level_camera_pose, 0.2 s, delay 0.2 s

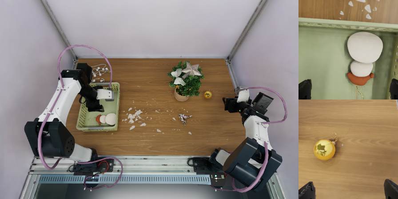R 435 713 421, -8 59 81, 100 1 9, 64. L -242 694 383, 26 96 7, 12 4 -99, 74. Camera 849, 0 86 51, 100 0 0
R609678355492559581600501509064 L440674346526596507512504401074

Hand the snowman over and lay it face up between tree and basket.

L429680340518598499499499400074
